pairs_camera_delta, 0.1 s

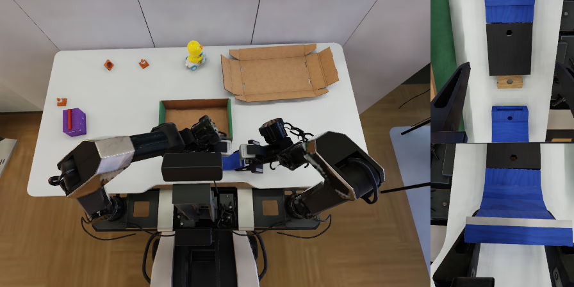R 77 61 820, -76 24 61, -6 -95 30, 54. L -21 51 773, 36 27 89, 3 95 -30, 83. Camera 820, 0 -31 -95

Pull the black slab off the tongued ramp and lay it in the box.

R: position x=+0 y=+0 z=+0 grip=-41 | L: position x=+4 y=+7 z=+22 rotation rx=-0.5 ry=-1.1 rz=-0.1 grip=+1
